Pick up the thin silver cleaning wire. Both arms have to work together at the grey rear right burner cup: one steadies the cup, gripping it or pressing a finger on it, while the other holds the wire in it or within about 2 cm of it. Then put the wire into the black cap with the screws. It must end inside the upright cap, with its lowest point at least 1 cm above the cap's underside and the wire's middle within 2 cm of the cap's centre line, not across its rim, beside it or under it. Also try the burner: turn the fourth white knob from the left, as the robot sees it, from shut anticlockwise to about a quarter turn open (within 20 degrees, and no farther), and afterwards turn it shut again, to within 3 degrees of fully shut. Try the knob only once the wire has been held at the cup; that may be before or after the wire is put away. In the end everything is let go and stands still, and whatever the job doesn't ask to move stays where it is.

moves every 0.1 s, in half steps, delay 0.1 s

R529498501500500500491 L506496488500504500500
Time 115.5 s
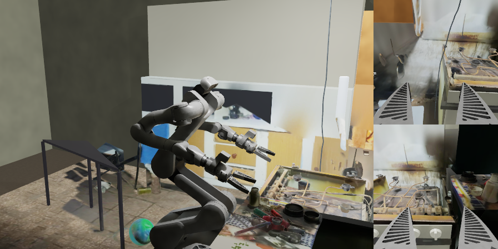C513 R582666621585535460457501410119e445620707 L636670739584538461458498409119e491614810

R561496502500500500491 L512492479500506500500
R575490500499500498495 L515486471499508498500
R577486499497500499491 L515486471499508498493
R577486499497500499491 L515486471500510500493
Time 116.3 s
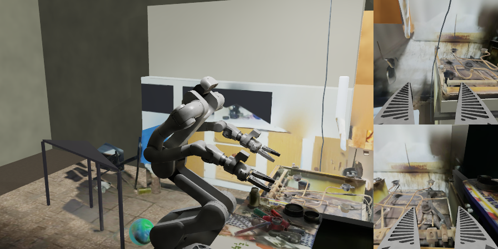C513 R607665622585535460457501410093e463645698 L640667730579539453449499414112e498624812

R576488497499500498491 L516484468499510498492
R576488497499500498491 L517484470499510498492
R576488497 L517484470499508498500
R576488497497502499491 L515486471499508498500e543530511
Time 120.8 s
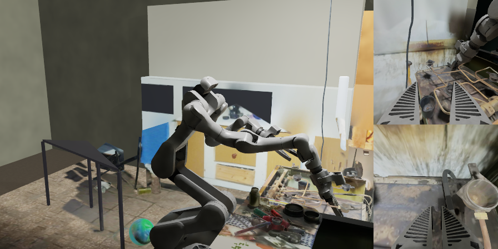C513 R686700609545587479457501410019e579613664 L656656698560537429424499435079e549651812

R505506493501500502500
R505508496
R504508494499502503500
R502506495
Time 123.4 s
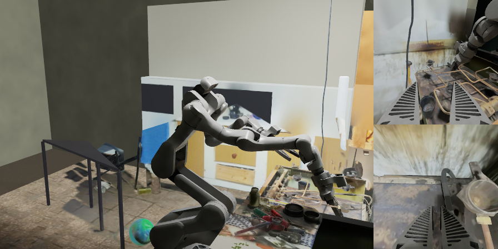C513 R687702608544587479456500410018e581609662 L656656698560537429424499435079e549651812

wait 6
R510484506496492500500
R519466511492484502500
R520466506487478502507
R521470499483474501507e497510495
R514482498479472503510
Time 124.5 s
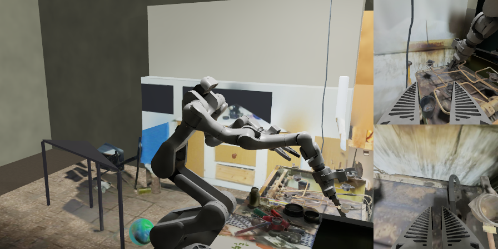C513 R690697611545587479469493405022e581609663 L656656698560537429424499435079e549651812

R508492494480472505507
R510494493480472505509
R514492491479470503506
R516490492479470503508
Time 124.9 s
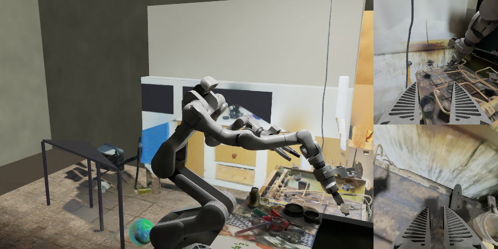C513 R692695612547585476491478403032e579614662 L656656698560537429424499435079e549651812

R516490492478470504506
R518488491478470504509
R517488490479470503507
R516488488479470503509
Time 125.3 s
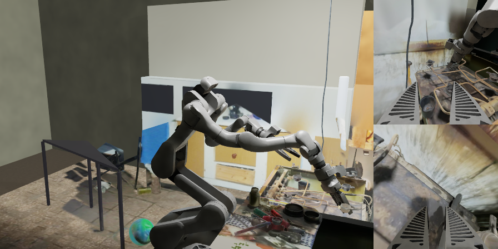C513 R695694612549583474513464408042e577619660 L656656698560537429424499435079e549651812

R514488487479470503507
R511490486478470506517
R511492481478470510515
R512488479479470512522
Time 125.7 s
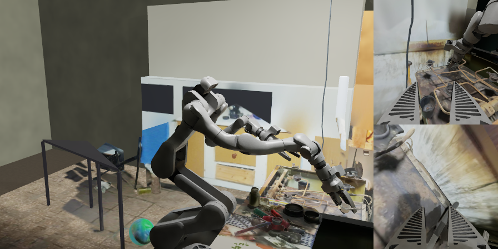C513 R697694611550582473535452419058e574623655 L656656698560537429424499435079e549651812

R512482474480470509516
R509482473480470509522
R508486474479470512516
R508486474479470512522
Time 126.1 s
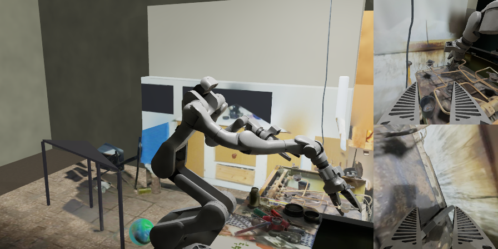C513 R697693608549583472555446436085e574622651 L656656698560537429424499435079e549651812

R508486474478470510516
R507490477478470510522
R506492480481470511516
R504498480488482508509
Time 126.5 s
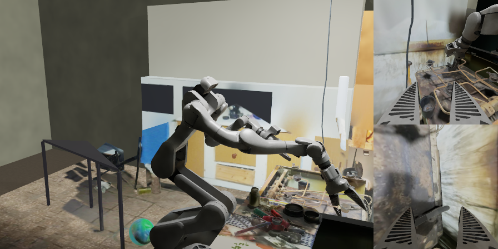C513 R698693604547583470572444458113e574621647 L656656698560537429424499435079e549651812

R502502481496494502500
R503502488e495504489
R504498494
R504496494
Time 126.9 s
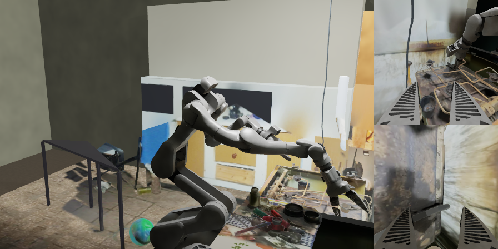C513 R697694601546584470575445463117e574620646 L656656698560537429424499435079e549651812

R505498496
R502504495
R502508495
R503506496
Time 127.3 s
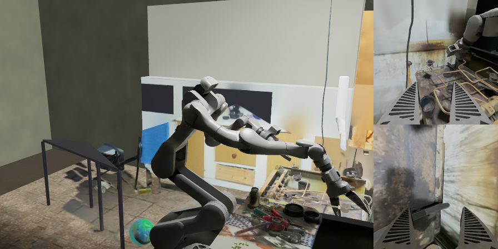C513 R697695600547583470575445464118e574621645 L656656698560537429424499435079e549651812

hold
R504500505
R504498505
R505498502
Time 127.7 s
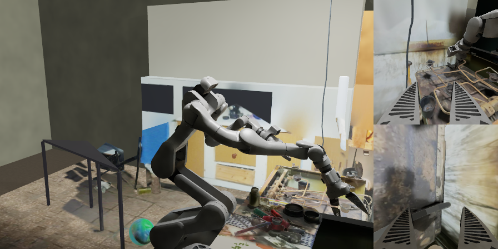C513 R697696600547583470575445464118e574621645 L656656698560537429424499435079e549651812

R504498500
R505496502
R505496502
R503498501
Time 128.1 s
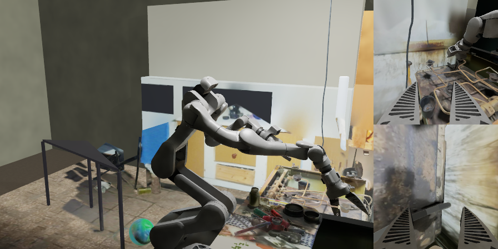C513 R697696600547583470575445464118e574621645 L656656698560537429424499435079e549651812

hold
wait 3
R499502498
R500506496
R500508496
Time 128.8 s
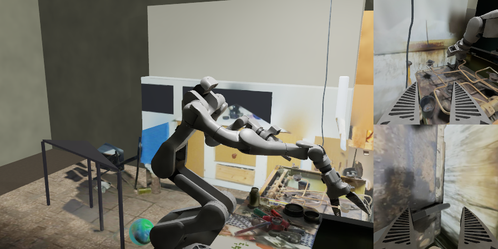C513 R697696599547583470575445464118e574621645 L656656698560537429424499435079e549651812

R500508500
R502506504
R502508504
R501508502
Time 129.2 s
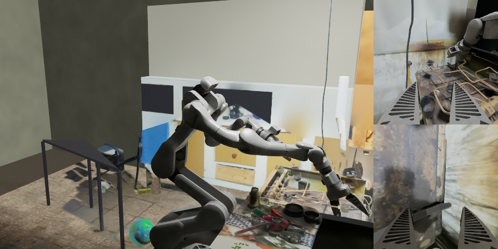C513 R697698599547583470575445464118e574621645 L656656698560537429424499435079e549651812

R501508502
R501506502
R502504504
R501502502
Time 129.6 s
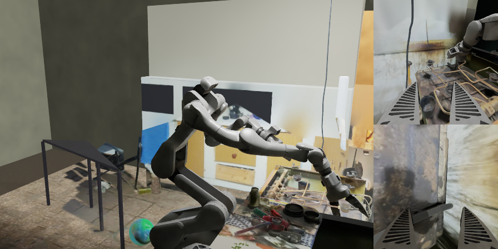C513 R697699599547583470575445464118e574621646 L656656698560537429424499435079e549651812

R501502502
R501504502
R501504502
R501504502
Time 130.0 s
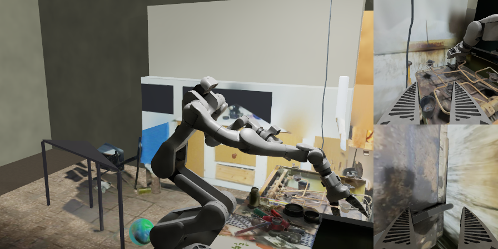C513 R697700599547583470575444464118e574621647 L656656698560537429424499435079e549651812

R501504502
R500500500
hold
hold
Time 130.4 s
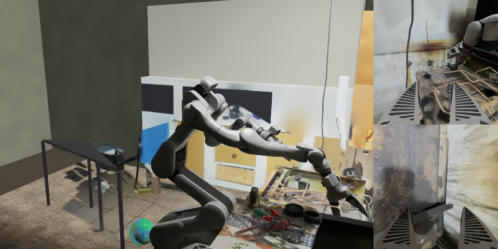C513 R697699599547583470575444464119e574621647 L656656698560537429424499435079e549651812

R498504501
R498504501
hold
hold
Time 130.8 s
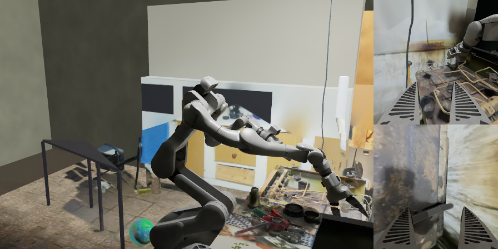C513 R697700599547583470575444464119e574620647 L656656698560537429424499435079e549651812

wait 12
R502502504
R503502507
R505502511
R505502515
R507502519499498498500e497508504
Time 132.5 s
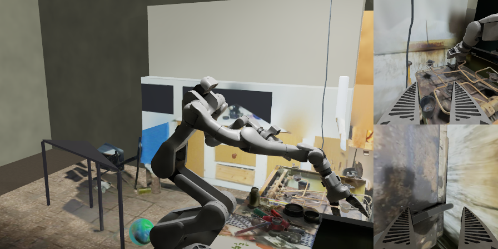C513 R697700599547583469575444464119e575620648 L656656698560537429424499435079e549651812

R506502517
R503502510
R503502510
R504502513499500498500
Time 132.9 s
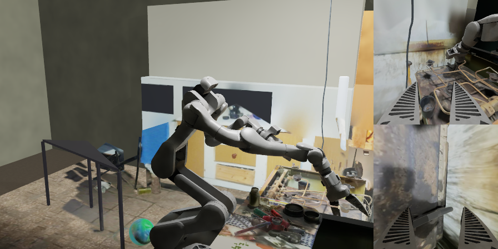C513 R698699601548582469574444464119e575620649 L656656698560537429424499435079e549651812

R506502517
R503504512
R503502510
R504502513499498498500
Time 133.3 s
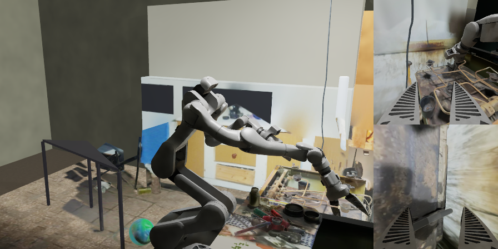C513 R699699603548582469574443464119e575621650 L656656698560537429424499435079e549651812

R506502517
R501504506
hold
hold
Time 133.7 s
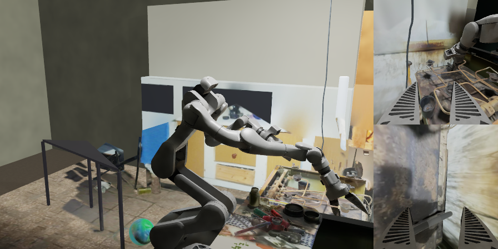C513 R700699605549581469574442465119e575621650 L656656698560537429424499435079e549651812

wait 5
R496504502
R495504503499500503500
R492506502500500504500e505494506
R489504501503500505500
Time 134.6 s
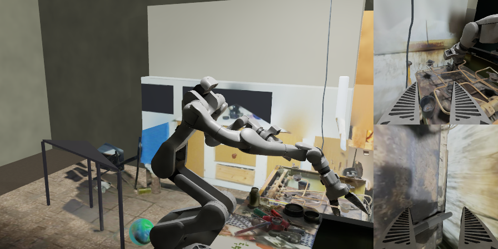C513 R700699606549581469574442465118e575621650 L656656698560537429424499435079e549651812

R491504504
R497504508501502502500
R501502511
R503502516499500498500
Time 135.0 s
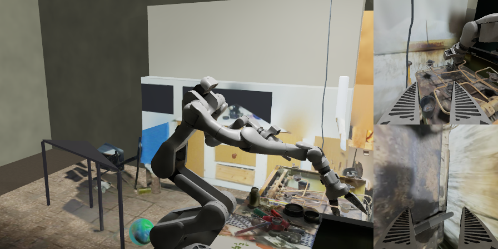C513 R699699606547582469574444464118e575620652 L656656698560537429424499435079e549651812

R505502520e496508502
R501502511
R501502506
R503502510
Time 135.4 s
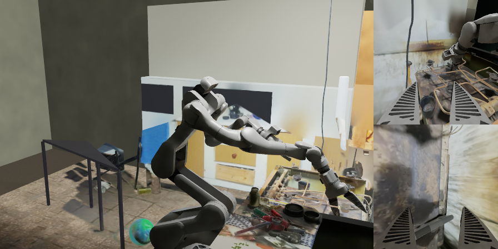C513 R700699609549582469574443465118e575621653 L656656698560537429424499435079e549651812

R504502513499500498500
R506502517e497508504
R503502510
R500500500
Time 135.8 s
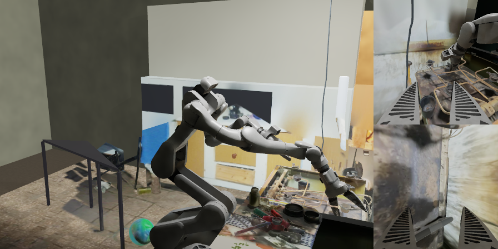C513 R701699611549581469574442465118e576620654 L656656698560537429424499435079e549651812

R500500500
R494504492
R496502491
R495502489e497502495
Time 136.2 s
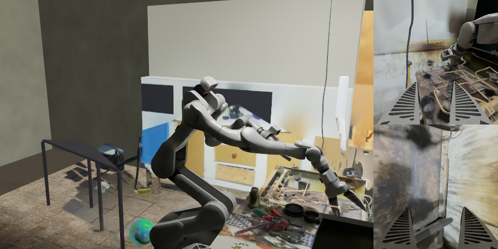C513 R701699611550581469574442465118e575621654 L656656698560537429424499435079e549651812

R497502493
R497502493
R497500493
R497500493
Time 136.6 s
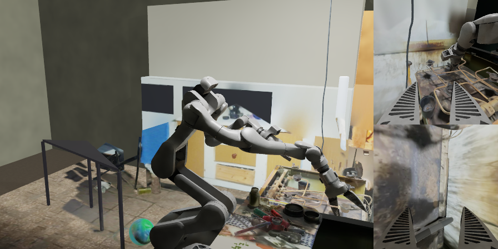C513 R701699611550581469574442465118e575621653 L656656698560537429424499435079e549651812

R492502493499502503500
R486502493500502504500
R484502494503502505500
R487502495
R493502499
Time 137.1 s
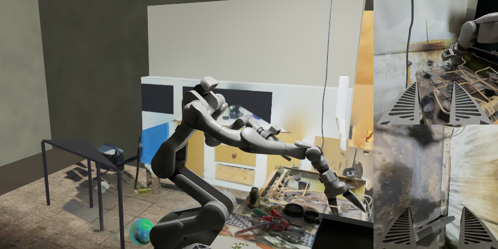C513 R699699611548583470575444464118e575621653 L656656698560537429424499435079e549651812

R496504500e503494505
R497502504e505492511
R498506510e506492508
R500504513501500502500e505490506
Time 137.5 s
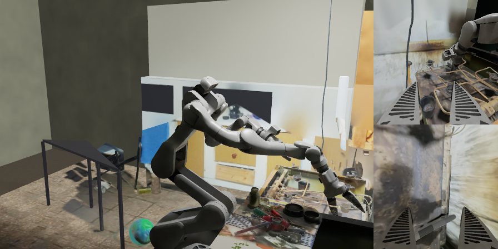C513 R699699610547583469574444464118e575622653 L656656698560537429424499435079e549651812

R501502515e505490506
R501502520
R501502521
R503502521
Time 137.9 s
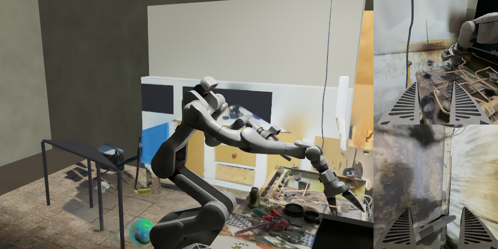C513 R699700612547583469574444463118e575621654 L656656698560537429424499435079e549651812

R502502514
R504502518
R505502520500498500500
R505502520e497506499
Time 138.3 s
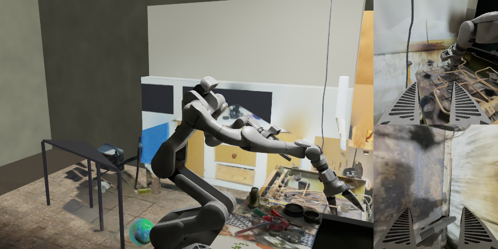C513 R699700613546583468574444463118e576620656 L656656698560537429424499435079e549651812

R503502516
R500500500500500500500
R500500500
R497500493
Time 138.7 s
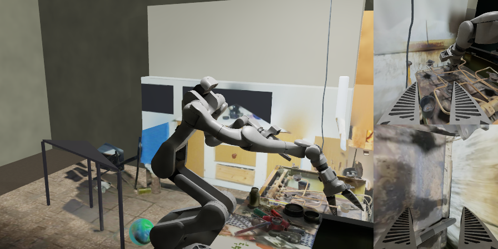C513 R699699614547583468575444464118e576620656 L656656698560537429424499435079e549651812

R496498491
R496500491
R497500495
hold
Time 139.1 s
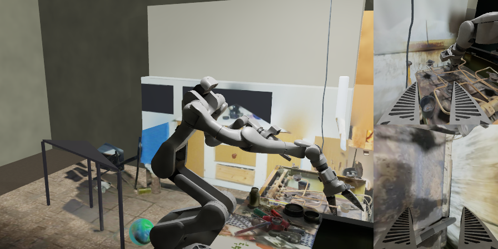C513 R699699614547583468575444464118e576621655 L656656698560537429424499435079e549651812

hold
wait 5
R496490506508512494487
R494482512518524487487
R493488514520530486483
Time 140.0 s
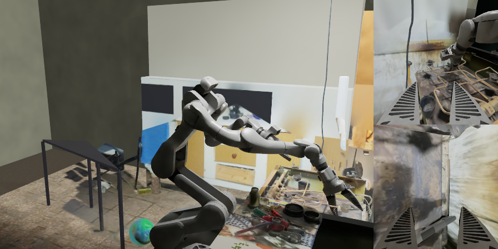C513 R699698614547582469570443458108e575622655 L656656698560537429424499435079e549651812

R492498515520532486490
R498498519519532484485
R497502517517532485490
R498504519518530487486
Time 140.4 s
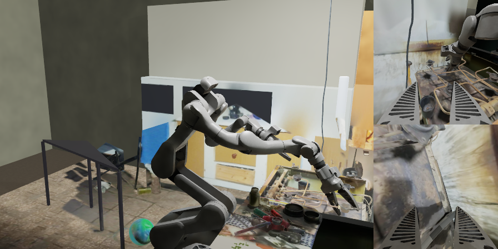C513 R697696615549581468552444435086e574623657 L656656698560537429424499435079e549651812

R499504521518530487491
R497504517518532487486
R496506520518532487490
R496506520518530487486
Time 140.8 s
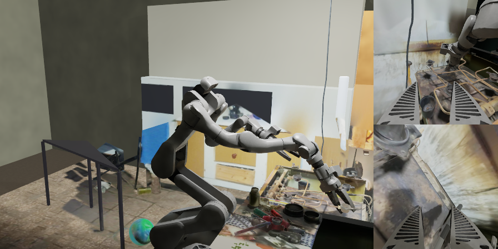C513 R697696617550580467526450417064e576621664 L656656698560537429424499435079e549651812

R496508520518530487491
R496506520519530489489
R497506521520530491494
R498506519520530491490
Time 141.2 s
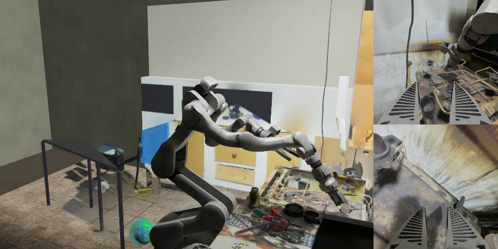C513 R695698619549581466502461408048e577617669 L656656698560537429424499435079e549651812

R500502518520530491493
R501502515520530491490
R503500516520530491494
R505496515521530488491
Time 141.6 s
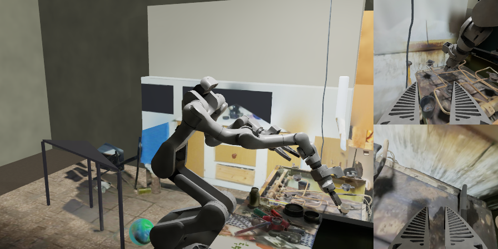C513 R694700621546583467481473406036e579612671 L656656698560537429424499435079e549651812

R507494514519530489494e502494495
R503502510519532489490e503498492
R498502492518534491493
R502504504514524491493
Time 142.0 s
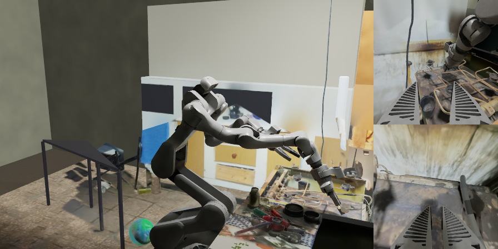C513 R694700623544584469458489410023e580609670 L656656698560537429424499435079e549651812

R505502502508514494500e498508496
R503510501506512495500
R499510494505514496500
R500510500507514497500
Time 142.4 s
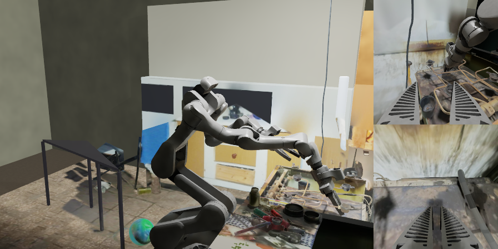C513 R694702623544584469446497416018e580610669 L656656698560537429424499435079e549651812

R502506504505508497500
R505496502e497512495
R504494500e497512495
R496502487
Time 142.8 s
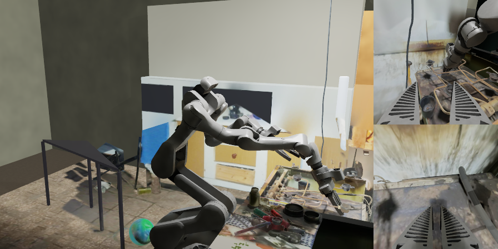C513 R694702624545584470444500417018e580611669 L656656698560537429424499435079e549651812

R497502495
hold
hold
hold
